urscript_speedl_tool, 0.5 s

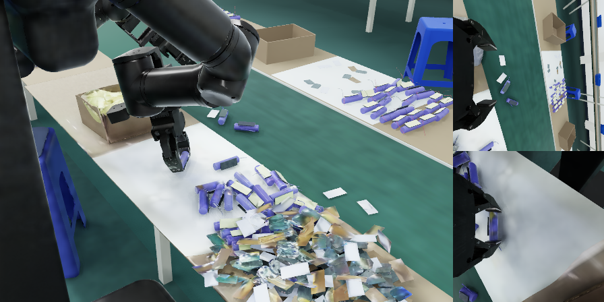R -108 640 1034, 26 97 -4, 18 -1 98, 66. L -97 504 1316, 64 73 24, 35 0 -94, 105. Camera 655, 0 51 86, 100 0 0

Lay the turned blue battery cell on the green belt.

speedl(in_tool([0.000, 0.000, 0.002, 0.02, -0.01, 0.00]), a=5) # right
rq_move(57) # right
speedl(in_tool([0.000, 0.000, 0.000, 0.00, 0.00, 0.00]), a=5) # left
rq_move(5) # left
